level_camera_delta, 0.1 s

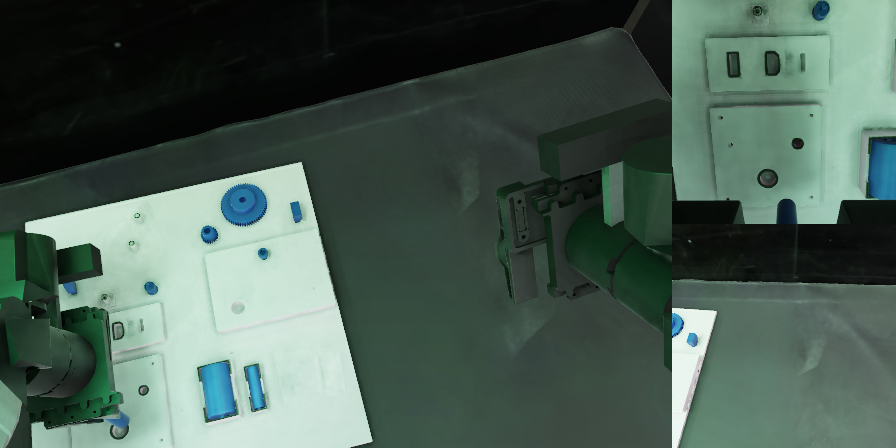R 176 520 224, -25 65 72, 95 0 33, 73. L -248 647 92, -2 99 14, 98 -1 22, 13. Camera 757, -2 91 42, 100 2 0

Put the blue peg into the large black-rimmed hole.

R500500500500500500500 L498514492499500500487
